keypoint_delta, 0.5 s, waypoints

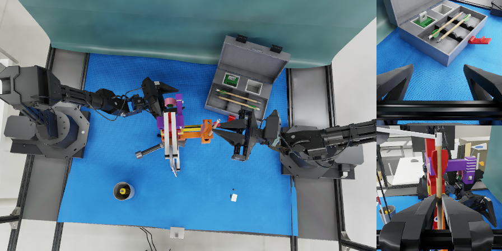R 89 734 183, -98 -6 19, 19 2 98, 5. L -24 928 340, 91 32 28, 32 -8 -95, 66. Camera 1047, 1 97 25, 100 -1 0

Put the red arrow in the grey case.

R501478502500500503498499493 L500500500500499500500499500
